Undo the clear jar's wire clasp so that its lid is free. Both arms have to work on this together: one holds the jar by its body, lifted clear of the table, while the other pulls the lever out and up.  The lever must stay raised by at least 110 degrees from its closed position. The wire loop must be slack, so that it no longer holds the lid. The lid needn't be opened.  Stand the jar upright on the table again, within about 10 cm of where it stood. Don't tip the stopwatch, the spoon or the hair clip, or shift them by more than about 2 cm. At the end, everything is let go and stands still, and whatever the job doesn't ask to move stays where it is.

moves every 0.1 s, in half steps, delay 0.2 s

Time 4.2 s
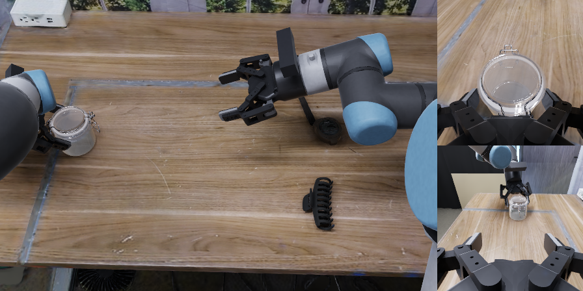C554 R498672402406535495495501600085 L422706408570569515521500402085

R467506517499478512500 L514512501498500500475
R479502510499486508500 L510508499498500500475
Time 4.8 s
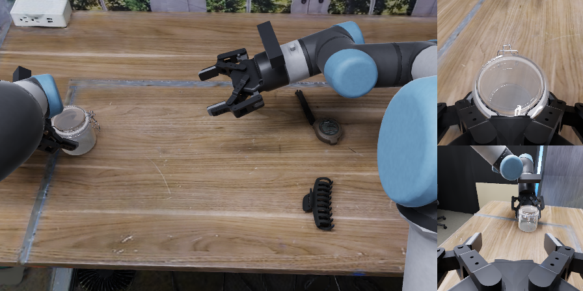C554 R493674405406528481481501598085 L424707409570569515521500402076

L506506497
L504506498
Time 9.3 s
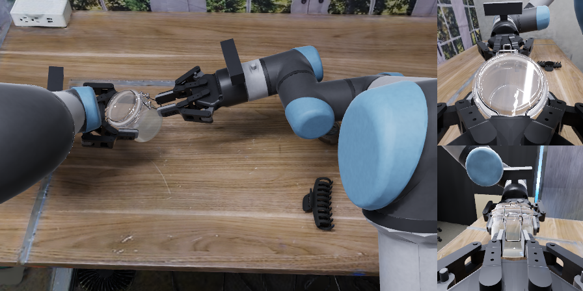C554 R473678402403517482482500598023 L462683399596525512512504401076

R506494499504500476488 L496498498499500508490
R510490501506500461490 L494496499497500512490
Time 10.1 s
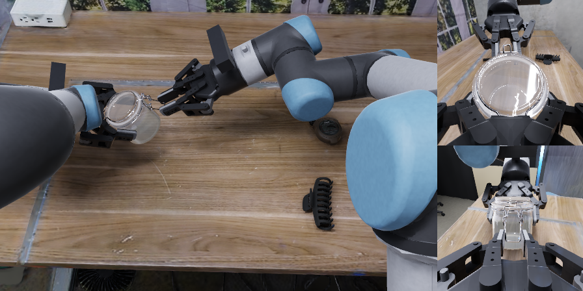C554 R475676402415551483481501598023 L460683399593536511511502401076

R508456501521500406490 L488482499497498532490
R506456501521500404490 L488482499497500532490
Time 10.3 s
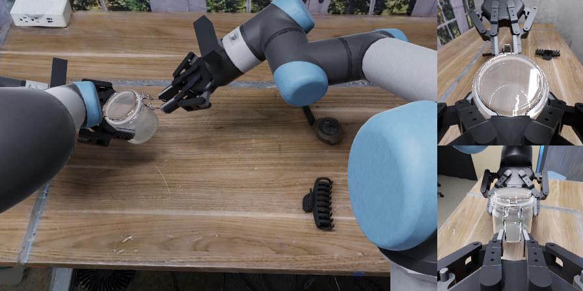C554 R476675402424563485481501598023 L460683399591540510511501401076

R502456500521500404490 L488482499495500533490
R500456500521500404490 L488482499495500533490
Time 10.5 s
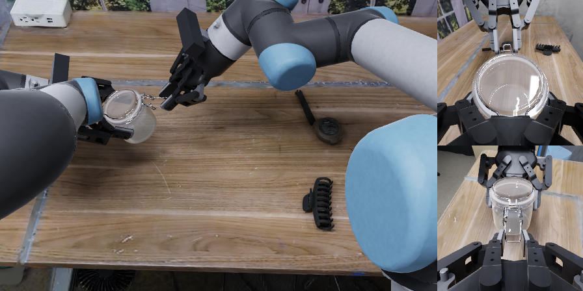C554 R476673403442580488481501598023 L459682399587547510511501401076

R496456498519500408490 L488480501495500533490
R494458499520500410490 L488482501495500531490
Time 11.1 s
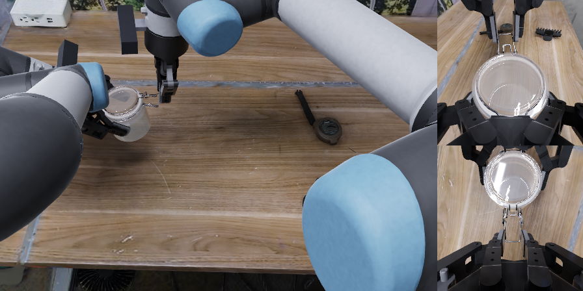C554 R475668402495600498482501598023 L458680398577563508511499401076

R494480499509500463490 L494490503499500514490
R496484498506500475490 L496490502501500510490
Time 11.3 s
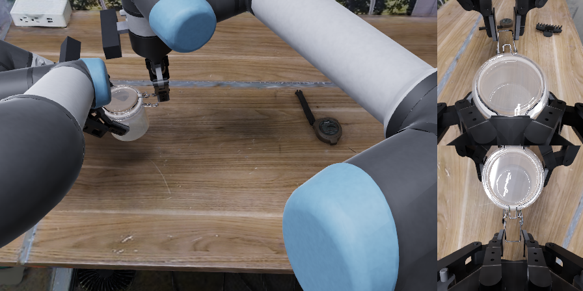C554 R475667402505600500482501598023 L457680398575566507511499401076

R496486500504500484521 L496492502501500506490
R498488500503500488521 L496492502
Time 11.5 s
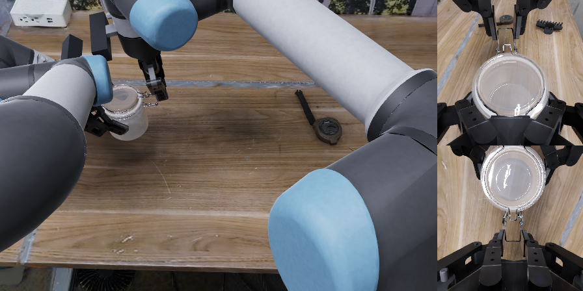C554 R474667402513599502482500598023 L457679398573568507511499401076

R498488500503500492521 L498494502
R498490500502500496521 L498494502
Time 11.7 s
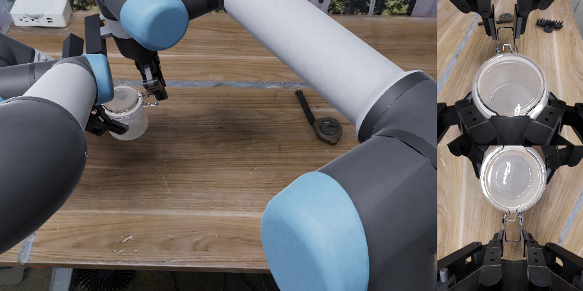C554 R474666402518598503482500598023 L457679398572569507511499401076

R500490500502500498512 L498494502
R500494500 L500494502
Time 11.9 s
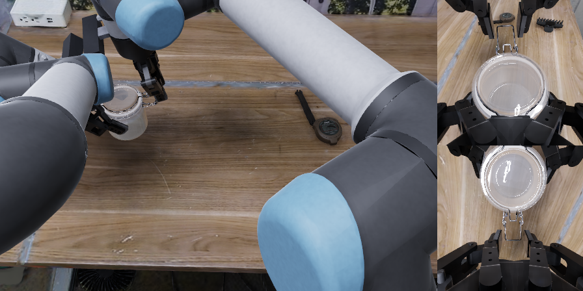C554 R474666402519598503482500598037 L457679398572569507511499401076

L500494502
L500494502
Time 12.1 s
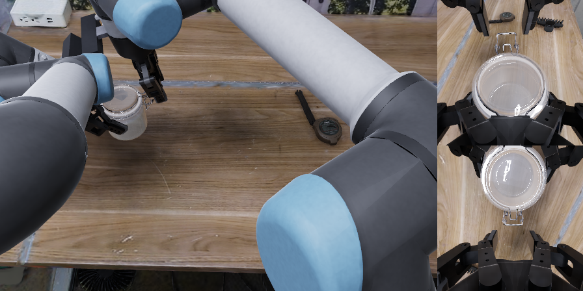C554 R474665402520598504482500598043 L457679398572569507511499401076

L500496502
hold
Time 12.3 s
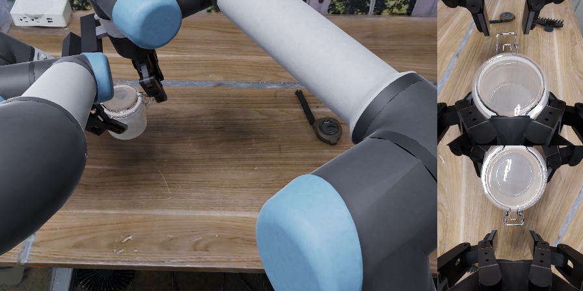C554 R474665402520598504482500598043 L456679398572569507511499401076

hold
hold
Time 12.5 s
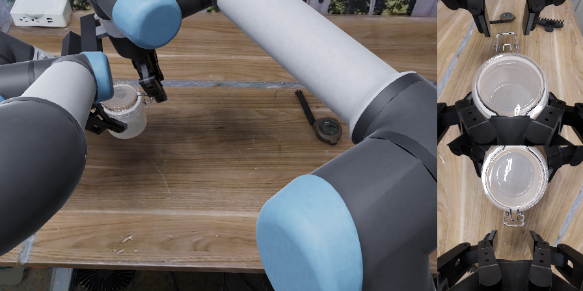C554 R474665402520598504482500598043 L456678399572569507511500401076

hold
R506498501500500500540 L486508503
R512496503500500500540 L469514507
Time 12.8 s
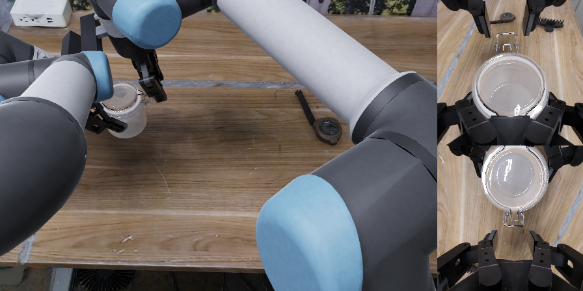C554 R474665402520598504482500598043 L456678399572569507511500401076

R522492504500500500540 L437528518
R533488507500500500540 L408542525
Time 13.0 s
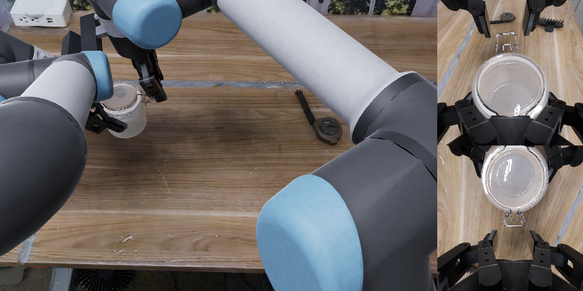C554 R474665402520598504482500598044 L456678399572569507511500401076

R541486508500500500528 L386558531
R547484510500500500512 L373570534
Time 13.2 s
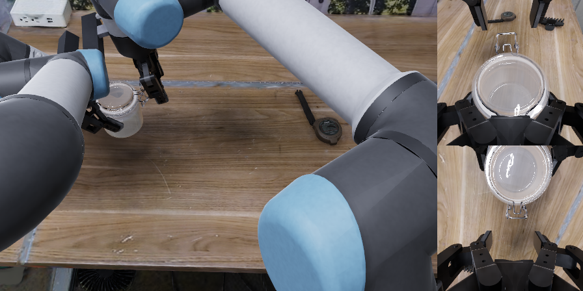C554 R475664402520598504481500598073 L452679400572569507510500401076

R551482511 L371584534
R551482511 L373594534
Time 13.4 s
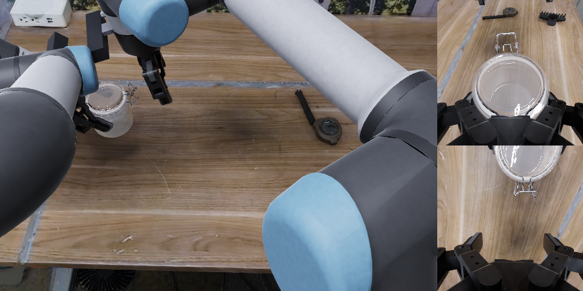C554 R478663403519598504481500598083 L445682402572569508510500401076

R553482511 L388600529
R553482511 L402604523
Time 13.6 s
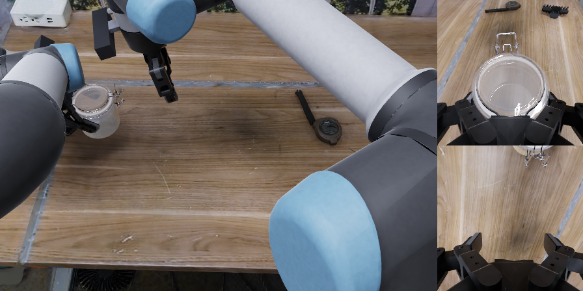C554 R480663403519598504481500598085 L440686404572569508510500401076

R551484511 L425600517
R549484511 L443594511
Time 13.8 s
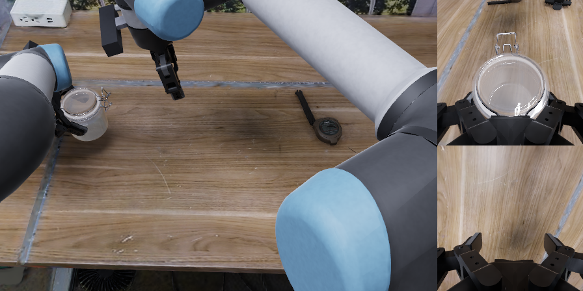C554 R483662404519598504481500598085 L433691406572569508510500401076

R541486510 L460582506
R537488509 L474572504
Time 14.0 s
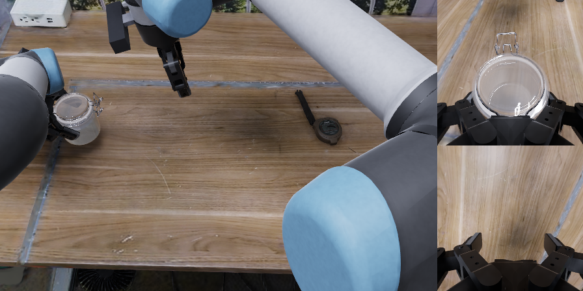C554 R486660404519598504481500598085 L428697407572569508510500401076

R527492508 L482556502
R520494504 L488542499
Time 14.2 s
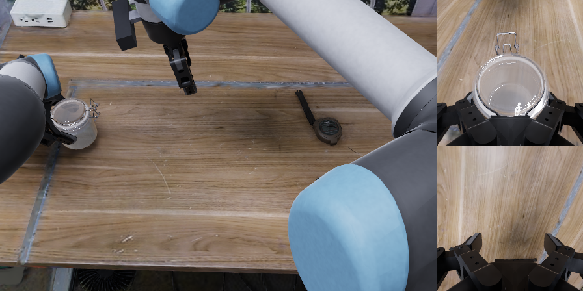C554 R489659405519598504481500598085 L425702408572569507510500401076

R514498503 L492530499
R510498503 L494520499
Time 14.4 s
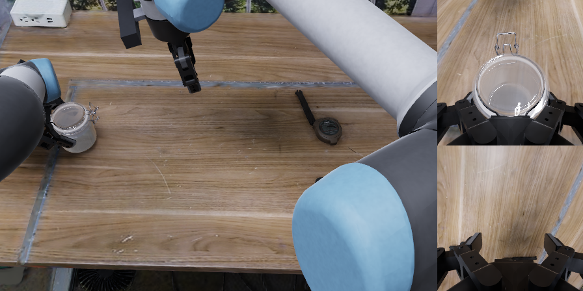C554 R490659405519598504481500598085 L425704408572569507510500401076

R508500503 L496516498
R506500501 L496512498
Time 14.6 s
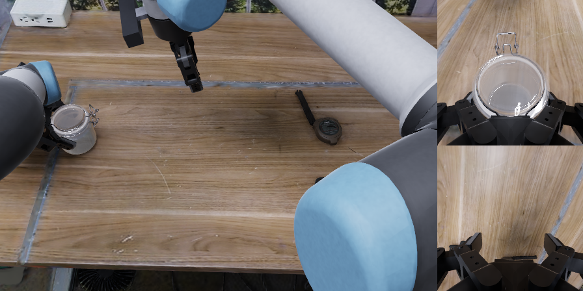C554 R490659405519598504481500598085 L424706408572569507510500401076

R504500502 L496512498
L496510498
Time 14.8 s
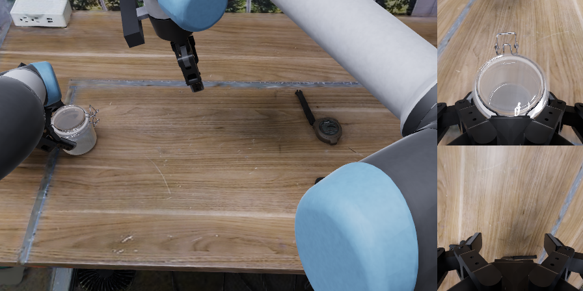C554 R491659405519598504481500598085 L424706408572569507510500401076

L498508498
L498506498
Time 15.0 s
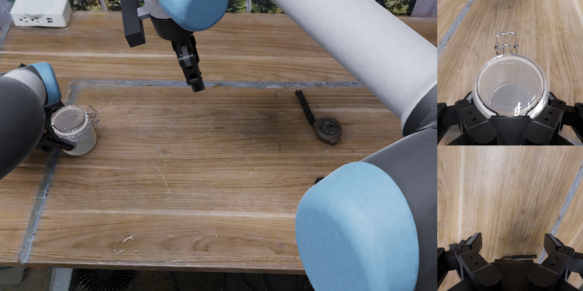C554 R491659405520598504481500598085 L424707408572569507511500401076

L498506496
L500506496
L500504496498500500514
L500502496498500500509
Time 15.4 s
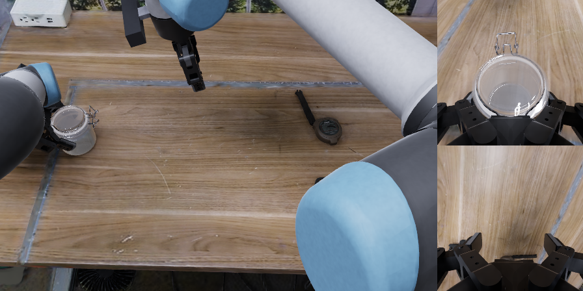C554 R491659405520598504482499598085 L424707408572569508511500401076

L491496495498500500509
L485490495498500500509
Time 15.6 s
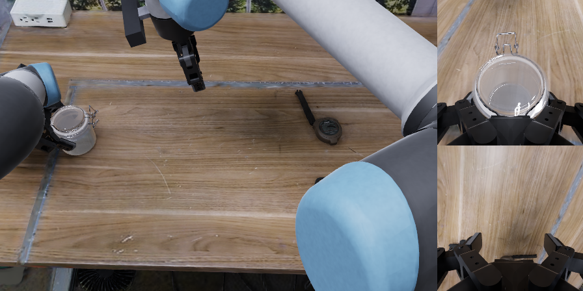C554 R491659405520598504482499598085 L424707408572569508511500401076

L467470493498500500507
L451452493
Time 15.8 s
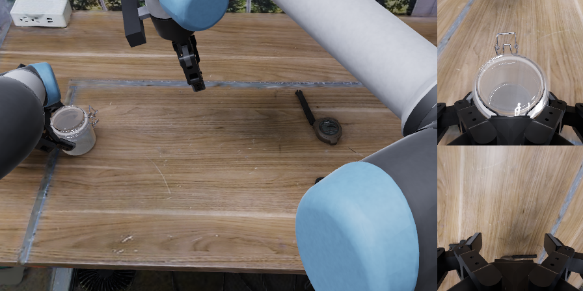C554 R491659405520598504482500598085 L423707408572569507511500401085

L433426490
L421404489
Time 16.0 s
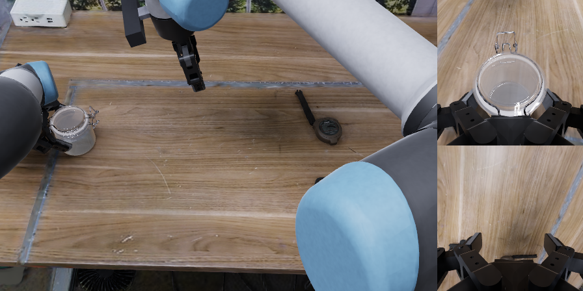C554 R491659405520598504482500598085 L421706408572569507511499401085

L421394489
L425390491
